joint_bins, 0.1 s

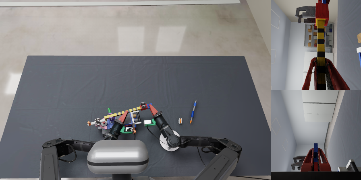R joints 3 126 -43 -131 -57 3, 451 -149 221, 88 48 -1, 0 -3 -100, 8. L joints 3 155 -46 131 73 11, 413 -3 225, 87 -50 0, -1 -3 -100, 12. Camera 65 -30 1208, 45 -3 -89, -3 -100 2

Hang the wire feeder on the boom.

128 129 128 128 127 127 0 128 128 128 128 128 128 0
